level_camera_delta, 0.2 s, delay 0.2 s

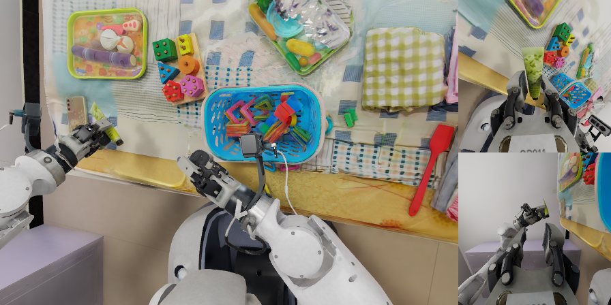R -230 453 -72, -84 2 54, -1 100 -6, 34. L -455 500 -11, 8 87 48, 72 -38 58, 28. Camera 701, -30 95 -11, 95 31 0

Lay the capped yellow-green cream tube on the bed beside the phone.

R510501498500501500501 L452521490496511508472
